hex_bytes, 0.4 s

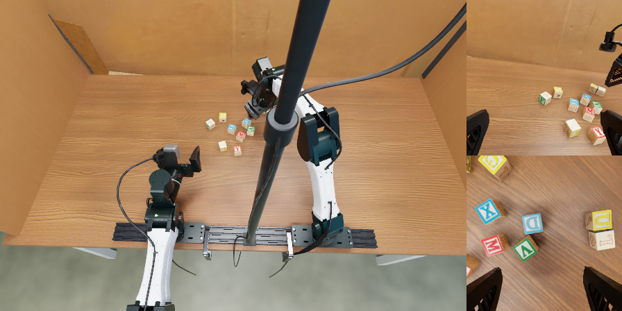R 84 807 647, -18 96 22, 75 -1 66, 69. L -178 747 441, 17 9 98, 97 -18 -15, 98. Camera 930, -1 87 49, 100 1 0

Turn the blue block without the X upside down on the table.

7F77A8A8087D71473D530800800800800800800000
